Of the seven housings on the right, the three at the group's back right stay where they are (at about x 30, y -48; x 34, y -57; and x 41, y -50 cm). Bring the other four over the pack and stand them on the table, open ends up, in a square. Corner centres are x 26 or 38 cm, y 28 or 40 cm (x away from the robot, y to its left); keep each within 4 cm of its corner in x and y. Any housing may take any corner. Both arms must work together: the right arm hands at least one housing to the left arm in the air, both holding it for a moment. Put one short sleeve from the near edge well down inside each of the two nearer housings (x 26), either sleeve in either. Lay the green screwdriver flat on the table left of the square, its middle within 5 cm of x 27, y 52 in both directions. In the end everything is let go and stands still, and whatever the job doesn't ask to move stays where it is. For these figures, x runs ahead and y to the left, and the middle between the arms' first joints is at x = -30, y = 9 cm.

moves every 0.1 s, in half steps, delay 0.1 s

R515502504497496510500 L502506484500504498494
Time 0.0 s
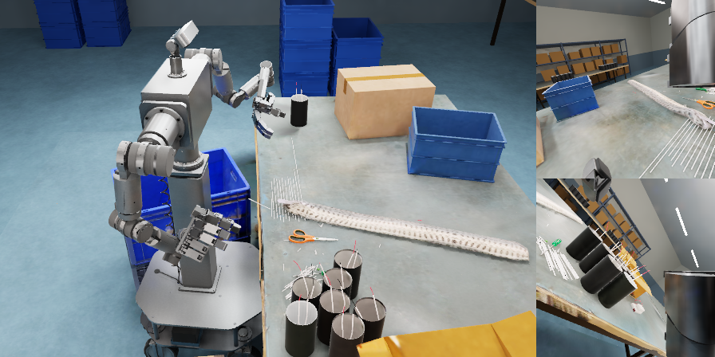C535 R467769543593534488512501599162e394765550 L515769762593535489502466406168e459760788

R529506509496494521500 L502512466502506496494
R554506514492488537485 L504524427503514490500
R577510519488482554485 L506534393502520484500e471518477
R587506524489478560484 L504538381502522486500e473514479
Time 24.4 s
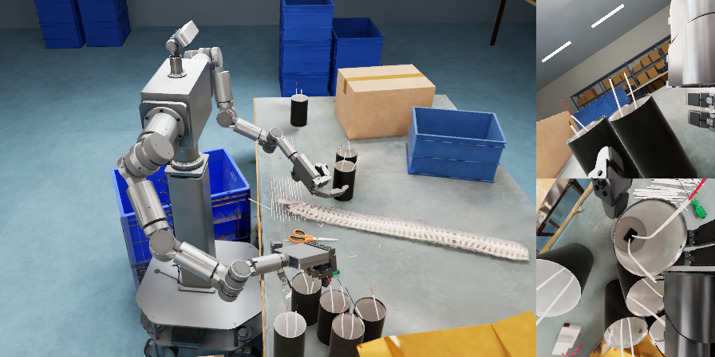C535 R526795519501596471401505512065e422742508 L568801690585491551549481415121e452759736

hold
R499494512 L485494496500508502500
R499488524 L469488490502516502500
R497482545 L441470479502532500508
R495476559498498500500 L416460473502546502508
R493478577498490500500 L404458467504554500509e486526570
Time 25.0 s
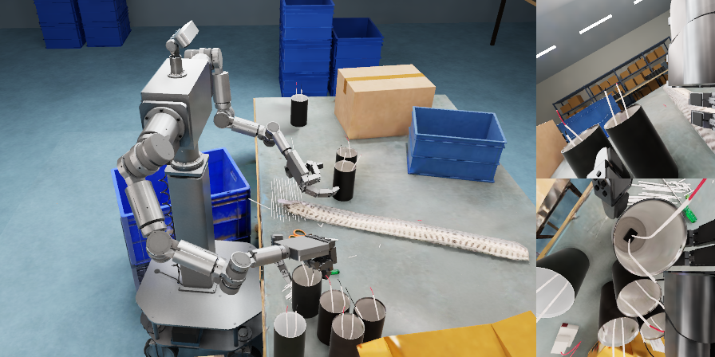C535 R526790528502596471401505512065e421742507 L555795684595493529527483405129e449762742

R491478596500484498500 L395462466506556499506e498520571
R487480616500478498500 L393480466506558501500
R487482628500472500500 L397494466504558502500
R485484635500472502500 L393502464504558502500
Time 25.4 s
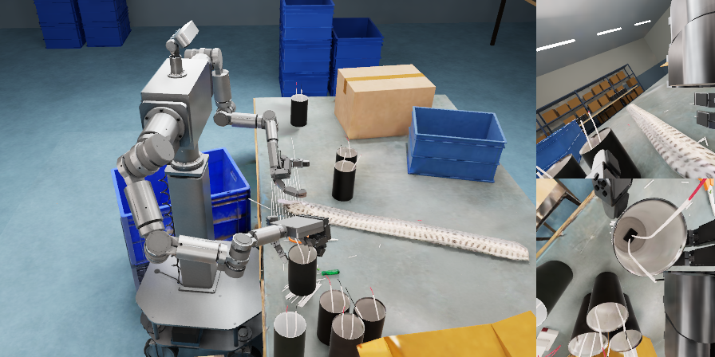C535 R523787552506596471400505496065e422742508 L532791676599494485484486402136e449765754

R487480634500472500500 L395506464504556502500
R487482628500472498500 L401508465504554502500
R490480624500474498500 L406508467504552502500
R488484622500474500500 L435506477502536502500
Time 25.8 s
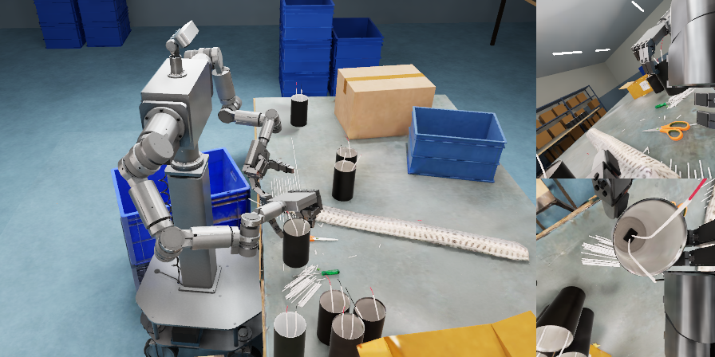C535 R520783579512596473403505476065e432742513 L510792668584495445445489417136e454764759

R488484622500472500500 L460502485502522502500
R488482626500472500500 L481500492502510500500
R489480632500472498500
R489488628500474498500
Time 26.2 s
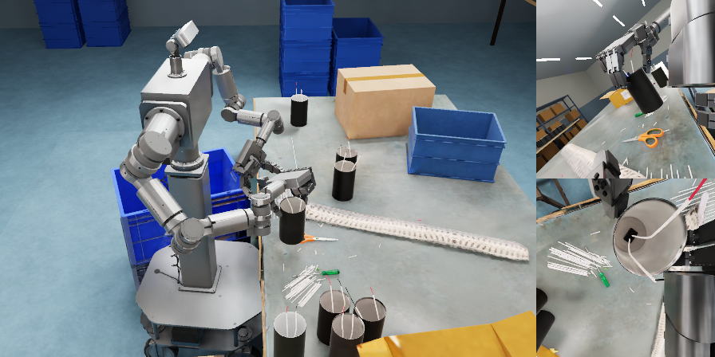C535 R518779607517596476410505457066e445741523 L504793667578497437437489423136e457763759

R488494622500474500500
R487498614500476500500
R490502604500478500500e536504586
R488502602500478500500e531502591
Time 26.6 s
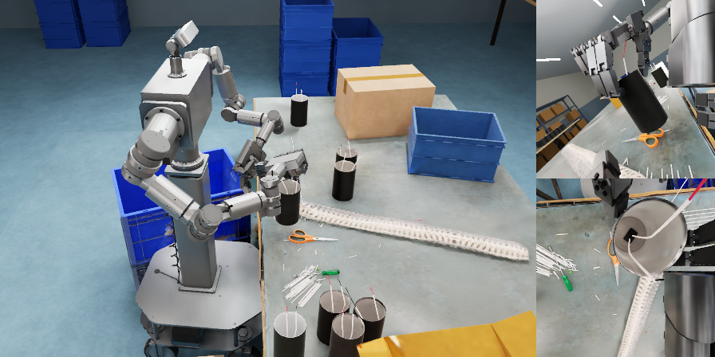C535 R515779631521596480420505441066e455740539 L504793667578497437437489423136e457763759

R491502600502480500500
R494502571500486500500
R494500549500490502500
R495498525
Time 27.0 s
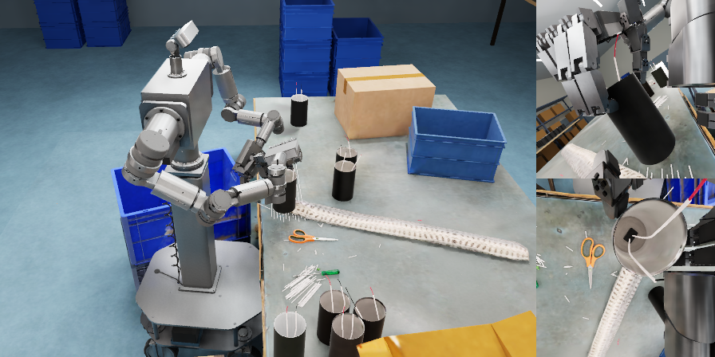C535 R514780647523596483427505432066e460739553 L504793667578497437437489423136e457763759

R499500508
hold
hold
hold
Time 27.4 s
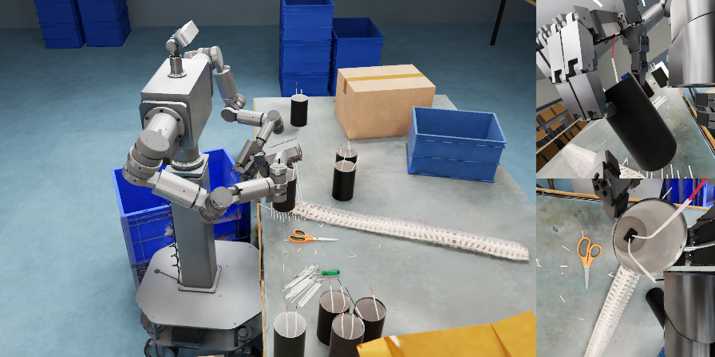C535 R514780648523596483427505431066e460739556 L504793667578497437437489423136e457763758

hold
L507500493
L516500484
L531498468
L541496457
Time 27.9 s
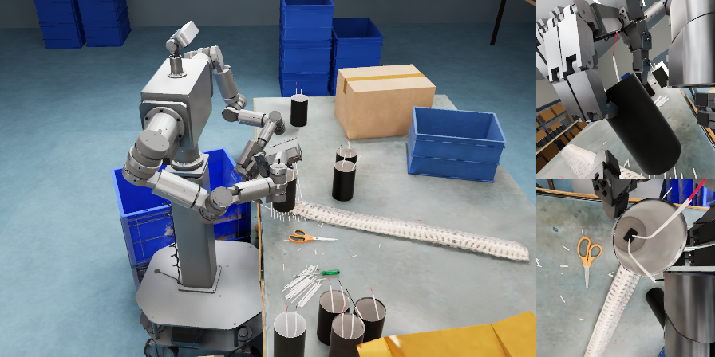C535 R514780648523596483427505431066e460739556 L508793663578497437437490423136e460760755

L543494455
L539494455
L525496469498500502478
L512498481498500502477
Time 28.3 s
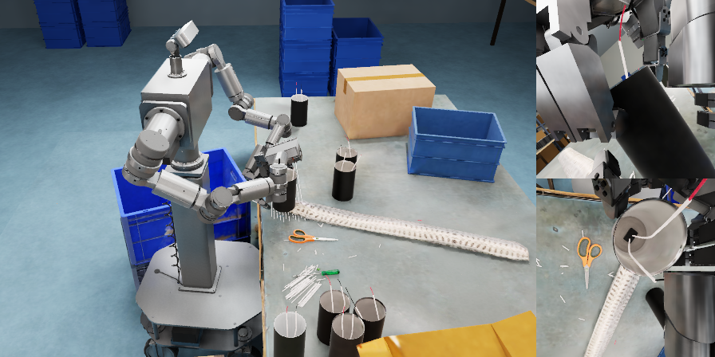C535 R514780648523596483427505431066e460739556 L516792654578496437437489423120e467755748

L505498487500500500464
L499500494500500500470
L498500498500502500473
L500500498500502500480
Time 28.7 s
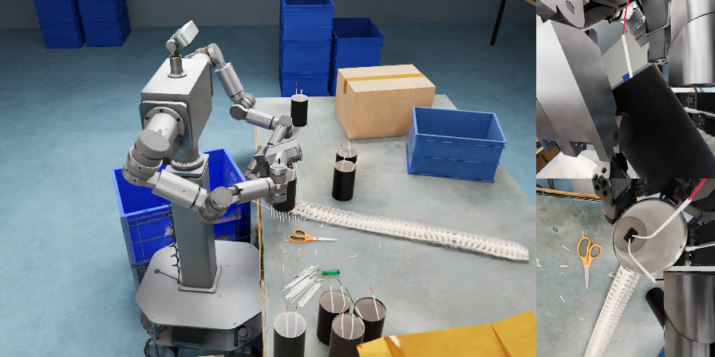C535 R514780648523596483427505431065e460739556 L516792653578497437437489423081e468754746

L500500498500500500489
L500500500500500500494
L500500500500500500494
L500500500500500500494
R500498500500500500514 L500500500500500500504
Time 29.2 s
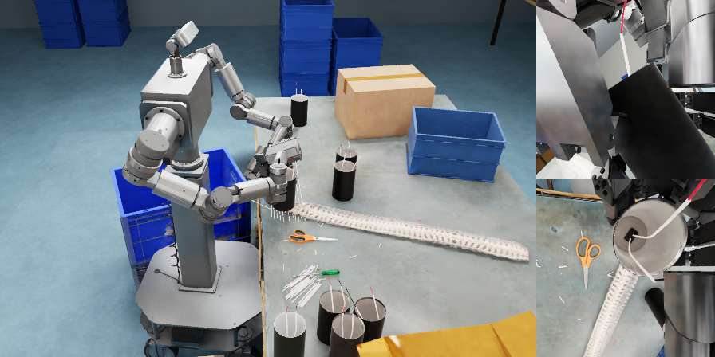C535 R514779648523596483427505431065e460739556 L516792653578497437437488423075e468753745

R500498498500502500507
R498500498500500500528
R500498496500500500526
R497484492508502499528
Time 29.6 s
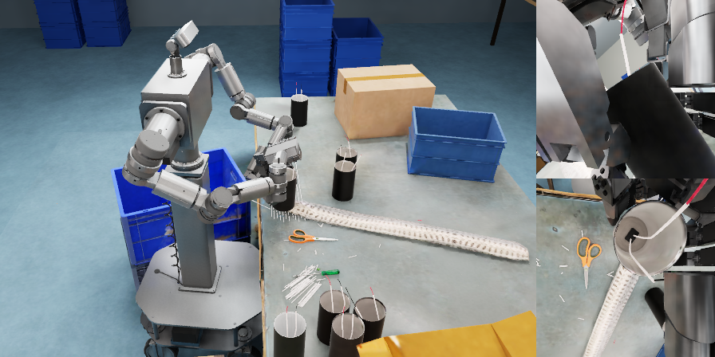C535 R513779648523596483428505431099e460739554 L516793653578497437437489423074e468753745

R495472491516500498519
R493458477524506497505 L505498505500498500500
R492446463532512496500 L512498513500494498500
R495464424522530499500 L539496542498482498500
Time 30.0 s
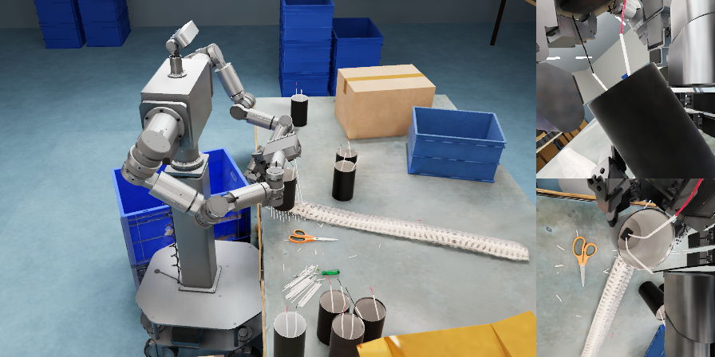C535 R512770643526596499426520436119e453744545 L517792653578497438438489422074e468754747

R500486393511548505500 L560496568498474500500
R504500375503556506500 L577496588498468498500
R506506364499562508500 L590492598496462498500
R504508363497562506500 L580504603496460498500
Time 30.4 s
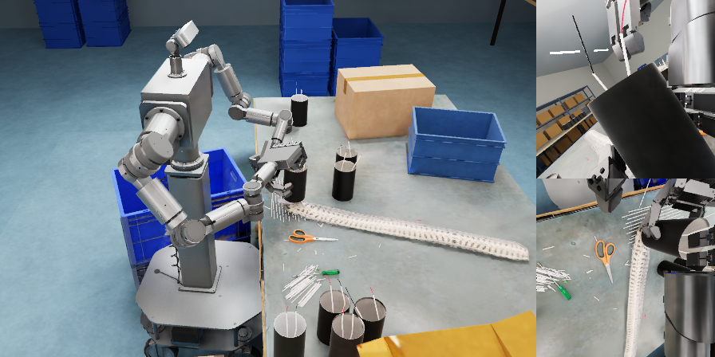C535 R514768618520598495405518473119e438747525 L533790671591495459458487410074e464759755

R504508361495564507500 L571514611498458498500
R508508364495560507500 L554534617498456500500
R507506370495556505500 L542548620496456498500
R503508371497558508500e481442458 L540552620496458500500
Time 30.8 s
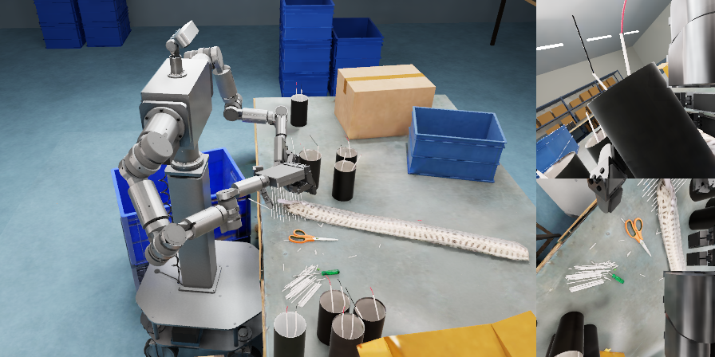C535 R515769589510598485403513519119e429735507 L546796695599493491490484402074e456764762

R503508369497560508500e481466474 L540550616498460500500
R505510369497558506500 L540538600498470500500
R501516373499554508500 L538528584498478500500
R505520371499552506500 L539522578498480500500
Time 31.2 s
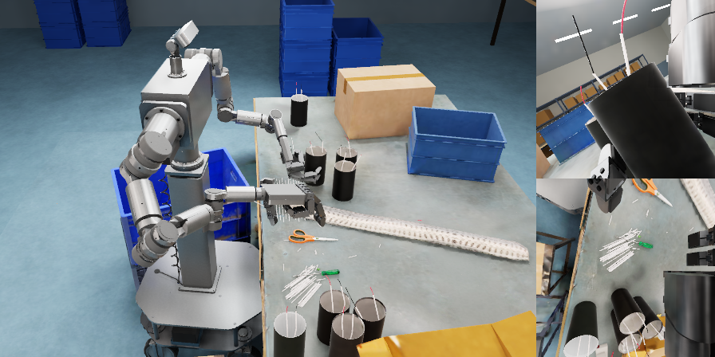C535 R517772560496598481420508559119e425729502 L555804718599492515513482402074e451766766

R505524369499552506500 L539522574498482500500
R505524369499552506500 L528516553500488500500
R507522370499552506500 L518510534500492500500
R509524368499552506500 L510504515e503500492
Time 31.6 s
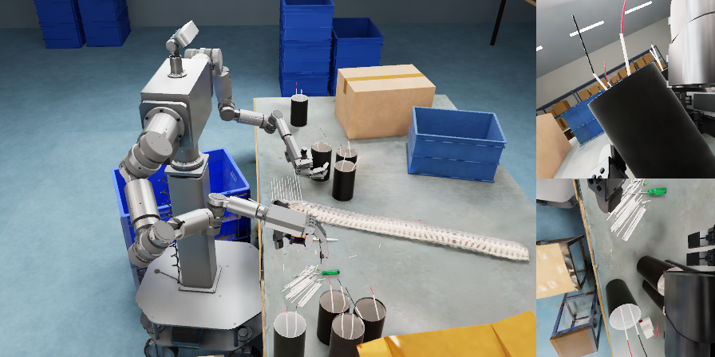C535 R518778530483597483449506586119e424729501 L561808729597492525523482404074e452766767

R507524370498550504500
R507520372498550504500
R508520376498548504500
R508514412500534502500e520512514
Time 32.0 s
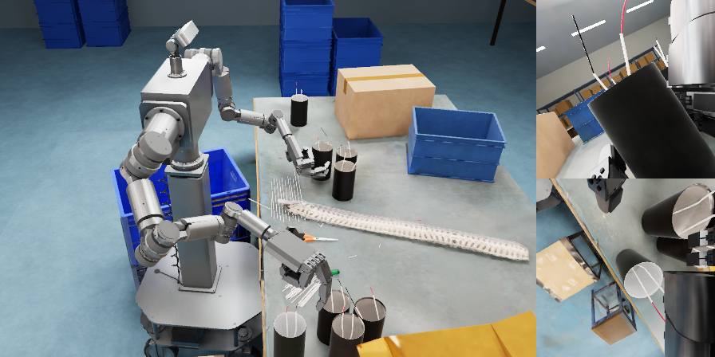C535 R519784502473596490484506599119e427730503 L562808731596492526524482405074e453766766

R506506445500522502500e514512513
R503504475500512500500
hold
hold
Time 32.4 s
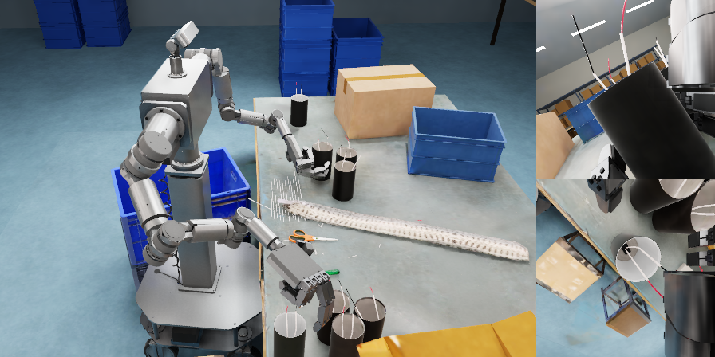C535 R520785494472596493495506600119e429731504 L562808731596492526524482405074e453766766

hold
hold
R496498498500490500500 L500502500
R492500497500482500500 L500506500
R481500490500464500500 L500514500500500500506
